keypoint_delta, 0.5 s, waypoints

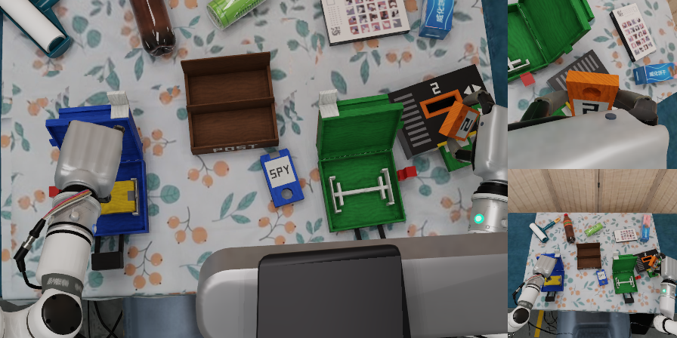R 324 940 257, -39 78 49, 31 -38 87, 54, tips -9 66 129, -8 140 137, -14 92 79, -32 91 75, -51 96 71. L -222 944 185, -2 100 0, 12 0 99, 79, tips -4 50 136, -4 146 145, 8 87 85, 26 89 81, 44 95 78. Camera 1102, 0 98 19, 100 0 0

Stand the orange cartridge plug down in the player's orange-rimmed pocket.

R507505496499452575488492488t500500500 L500500500501501505499501495t500501500i500499500
